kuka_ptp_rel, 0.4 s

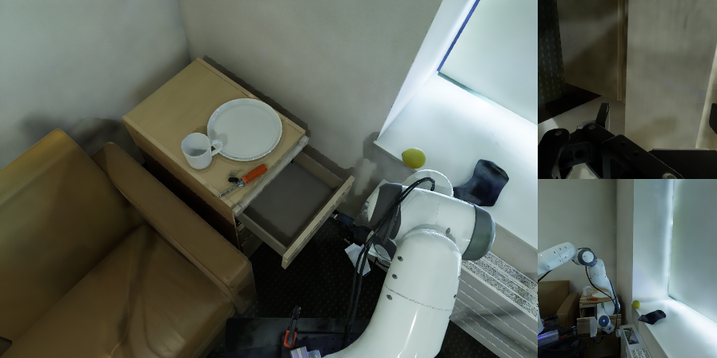R joints -17 63 -4 -113 109 125 -88, 513 -33 61, 53 62 -58, 36 46 81, 88. Camera 52 188 1330, 45 1 -89, 2 -100 0

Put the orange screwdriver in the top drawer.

PTP_REL {A1 6.41, A2 -15.03, A3 0.83, A4 -9.21, A5 -6.87, A6 12.83, A7 20.48}
